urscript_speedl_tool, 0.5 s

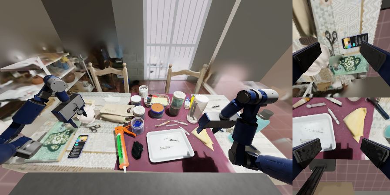R 364 512 312, 1 99 15, 100 -1 1, 86. L -440 522 393, 0 100 1, -15 1 -99, 86. Base. Camera 719, 0 63 78, 100 -1 0

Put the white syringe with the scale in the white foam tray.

speedl(in_tool([0.000, 0.000, 0.000, 0.00, 0.00, 0.00]), a=5) # right
rq_move(0) # right
speedl(in_tool([0.000, 0.000, 0.000, 0.00, 0.00, 0.00]), a=5) # left
rq_move(0) # left
set_base([0.049, -0.009, 0.000])
